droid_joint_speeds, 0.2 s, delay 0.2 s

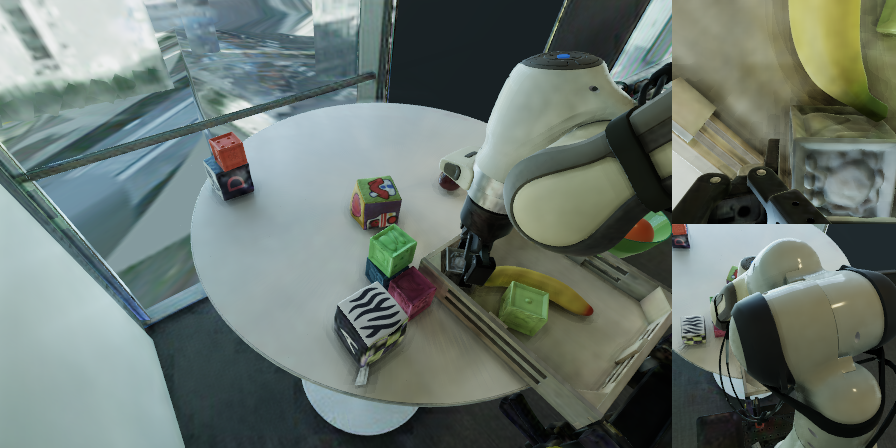R joints 15 17 -7 -140 5 156 -40, 483 68 40, -1 0 -100, -71 71 1, 65. Camera 324 438 505, 58 -38 -72, -55 -83 -1

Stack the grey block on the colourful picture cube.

[0.00, 0.00, 0.00, 0.00, 0.00, 0.00, 0.00, 0.25]
